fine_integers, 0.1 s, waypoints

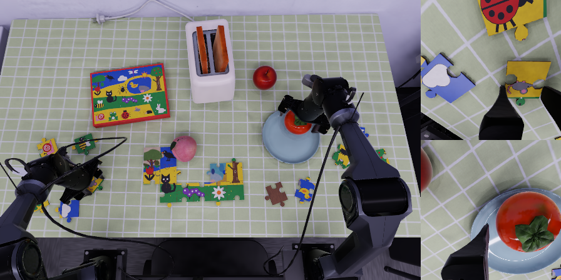R 409 -280 54, 0 0 -100, -52 -85 0, 99. L 236 346 11, -6 -9 -99, 80 -60 0, 49. Camera 149 -3 848, 25 -1 -97, -2 -100 0
40918,-28037,5383,-30200,8564,-38,9859,23636,34588,1106,27595,13862,-1417,4926

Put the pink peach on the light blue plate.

34361,-17803,8685,-30912,2376,-1032,9956,23572,34601,1040,27651,13820,-1481,4286
